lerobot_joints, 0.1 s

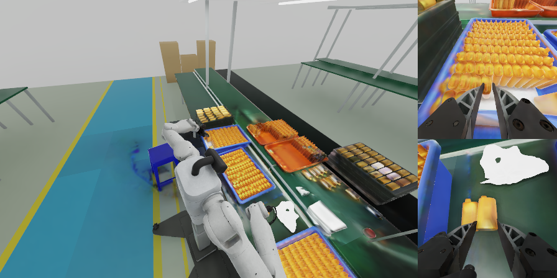R joints -62 -21 26 -132 112 10 -63, 346 -177 35, 48 8 -87, -15 -97 -17, 40. L joints 153 -11 -128 -63 -67 9 -41, 359 649 90, 70 -9 -71, -13 -99 0, 21. Camera -131 -337 1024, 34 67 -67, 89 -45 0
{"right_j1.pos": -62.2, "right_j2.pos": -21.4, "right_j3.pos": 26.5, "right_j4.pos": -131.6, "right_j5.pos": 112.0, "right_j6.pos": 9.6, "right_j7.pos": -62.8, "right_grip.pos": 49, "left_j1.pos": 153.2, "left_j2.pos": -11.4, "left_j3.pos": -128.0, "left_j4.pos": -62.6, "left_j5.pos": -67.4, "left_j6.pos": 8.9, "left_j7.pos": -41.1, "left_grip.pos": 26}

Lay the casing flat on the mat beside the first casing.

{"right_j1.pos": -62.3, "right_j2.pos": -21.4, "right_j3.pos": 26.4, "right_j4.pos": -131.4, "right_j5.pos": 111.8, "right_j6.pos": 9.7, "right_j7.pos": -62.6, "right_grip.pos": 67, "left_j1.pos": 153.1, "left_j2.pos": -11.6, "left_j3.pos": -128.1, "left_j4.pos": -63.0, "left_j5.pos": -67.4, "left_j6.pos": 9.4, "left_j7.pos": -40.5, "left_grip.pos": 0}
